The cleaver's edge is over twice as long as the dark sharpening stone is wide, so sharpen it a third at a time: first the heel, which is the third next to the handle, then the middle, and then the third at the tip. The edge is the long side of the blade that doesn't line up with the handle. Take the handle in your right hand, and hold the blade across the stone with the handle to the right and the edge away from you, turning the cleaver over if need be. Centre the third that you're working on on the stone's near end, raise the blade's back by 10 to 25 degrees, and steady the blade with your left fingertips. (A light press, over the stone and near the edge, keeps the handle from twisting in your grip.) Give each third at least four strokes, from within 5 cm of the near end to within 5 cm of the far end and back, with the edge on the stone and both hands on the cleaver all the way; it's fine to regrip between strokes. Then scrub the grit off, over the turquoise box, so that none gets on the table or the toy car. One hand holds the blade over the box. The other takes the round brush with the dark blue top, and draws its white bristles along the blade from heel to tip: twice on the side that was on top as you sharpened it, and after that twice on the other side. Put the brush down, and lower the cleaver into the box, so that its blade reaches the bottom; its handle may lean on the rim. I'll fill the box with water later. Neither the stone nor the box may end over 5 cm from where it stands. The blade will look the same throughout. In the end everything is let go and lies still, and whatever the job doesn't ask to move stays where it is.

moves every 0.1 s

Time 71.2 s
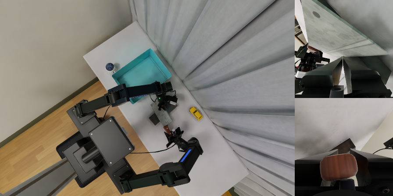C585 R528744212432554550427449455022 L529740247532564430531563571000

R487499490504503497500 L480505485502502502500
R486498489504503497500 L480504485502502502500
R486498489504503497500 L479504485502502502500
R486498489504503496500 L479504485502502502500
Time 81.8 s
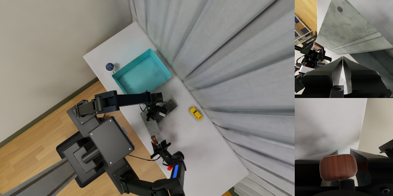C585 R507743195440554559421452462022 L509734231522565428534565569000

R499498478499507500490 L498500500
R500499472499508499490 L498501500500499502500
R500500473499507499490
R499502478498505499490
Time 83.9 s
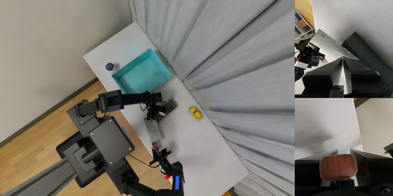C585 R509745185447556564416455470022 L511740232524562425533568566000

R515496510498497505500 L508513517504498505500
R522497514499496504500 L511512519504497504500
R526498516499497502500 L513511519504497503500
R526497516499497502500 L513510518504498503500
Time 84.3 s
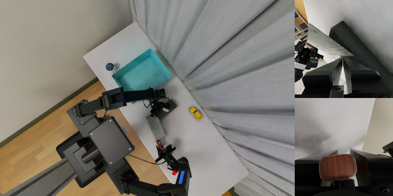C585 R517745190442556559419453464022 L517740238526563427530567568000

R527497517500498502500 L513510517503498502500
R526497517500498503500 L513510517502498502500
R525497518500499503500 L513510517502498502500
R525497518500499502500 L513510517502498503500
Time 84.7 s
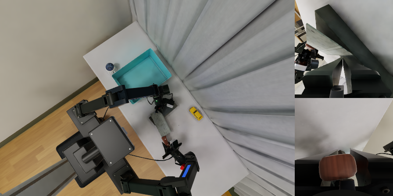C585 R527744196438556555422453460022 L525740244529563428529566570000

R525498519500499502500 L513510517502498503500
R524498519 L512510517502498502500
R524498519500500503500 L512509516502498502500
R524497518500500503500 L513509516502498503500
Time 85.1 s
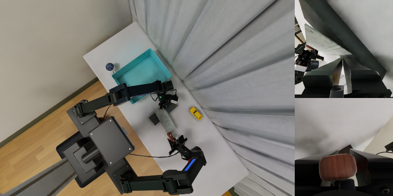C585 R536745202436556552423453457022 L532741251532564430528564571000

R523497518 L513510515501498503500
R522497518500500503500 L511510515501498503500
R517498515 L507510511501499503500
R511497511500501503500 L503510508501499504500
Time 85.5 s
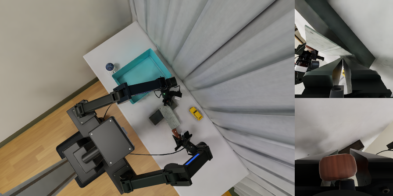C585 R544745208434556550425452455022 L538741256534564431526564572000

R504496503500503501500 L496505497501501501500
R501494498502504498500 L491500488502502498500
R493496492502505497500 L485501483502502499500
R488497489502505498500 L483503481501503500500
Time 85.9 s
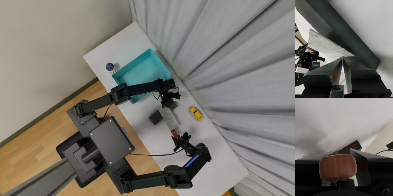C585 R541744205435557551424452456022 L534740252534564431528563573000

R484498488502505499500 L481505482
R482498488502505499500 L480505484501502501500
R481498488502506499500 L480505483501502502500
R481499487502506499500 L480505483501503502500
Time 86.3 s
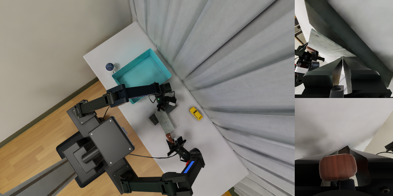C585 R532744199438557553422453459022 L527740246532564430530563572000

R481499488503506499500 L480505483500503502500
R481499488503506499500 L479505483500503502500
R480499488502506499500 L479506483501503502500
R479499488502506499500 L478506483501503502500
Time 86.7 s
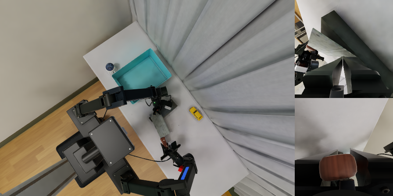C585 R522744193441557557420453463022 L520740240529564429531564570000

R479499488502506499500 L478506483501503502500
R478499487502507500500 L478506483501503502500
R477499488502507499500 L478506483501503503500
R476499488502508499500 L478506484501503503500
